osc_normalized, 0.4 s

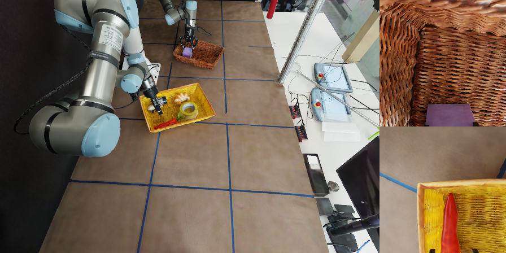R 209 -425 135, 24 -15 -96, -35 91 -23, 46. L 326 236 56, -6 -33 -94, 98 -19 0, 53. Camera 425 -1136 1004, -4 57 -82, 100 6 -1

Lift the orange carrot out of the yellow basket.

[0.076, -0.059, -0.348, 0.000, 0.000, 0.000, -0.05, 0.016, 0.075, 0.207, 0.000, 0.000, 0.000, -0.73]
